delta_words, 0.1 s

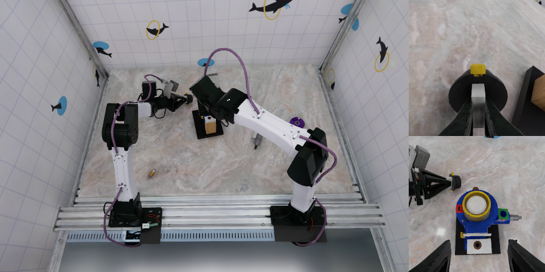R -10 696 539, -13 70 70, 99 2 17, 49. L -139 895 707, 78 42 47, 62 -37 -70, 10. Camera 945, -4 87 49, 100 4 0

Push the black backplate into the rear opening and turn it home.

R right 0 close 1 L right 9 up 52 near 26 tipaway 22 cw 11 tipleft 1 close 7
